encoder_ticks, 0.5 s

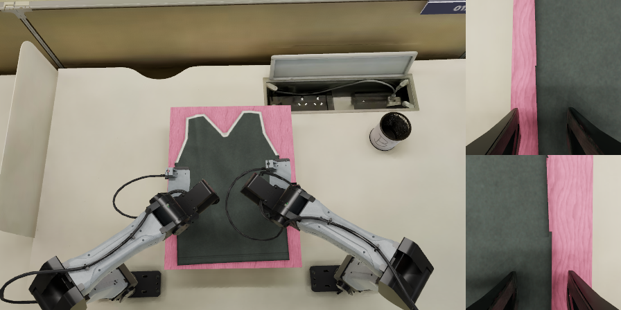R joints 52 84 62 -58 24 47, 229 -127 128, 43 -12 -90, 2 -99 14, 40. L joints -52 79 59 -60 -25 -50, 215 152 128, 42 14 -90, 4 -99 -14, 40. Camera 9 8 1126, 31 -1 -95, -3 -100 0
2643,3004,2758,1393,2324,2579,40,1459,2952,2714,1367,1769,1478,40

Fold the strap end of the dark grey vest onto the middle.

2645,3003,2757,1386,2320,2580,20,1456,2951,2710,1368,1764,1477,20
